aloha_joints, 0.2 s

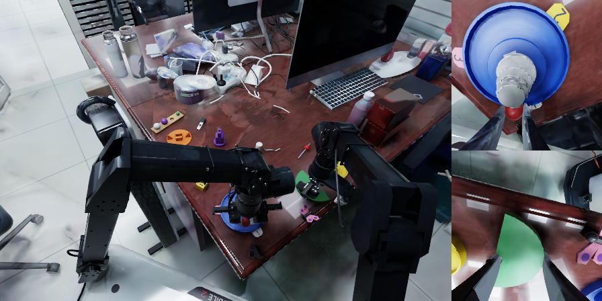R joints 18 128 109 -69 0 130, 418 -161 21, 0 0 -100, -93 37 0, 55. L joints -54 115 93 -66 -4 -77, 239 -12 41, 4 1 -100, 41 -91 0, 25. Camera -43 -61 654, 61 24 -75, 36 -93 0
[-0.941, 2.005, 1.628, -1.145, -0.073, -1.352, 0.28, 0.307, 2.237, 1.899, -1.207, 0.007, 2.271, 0.63]

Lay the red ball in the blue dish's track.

[-0.941, 2.018, 1.595, -1.103, -0.074, -1.352, 0.00, 0.307, 2.237, 1.899, -1.207, 0.007, 2.271, 0.16]
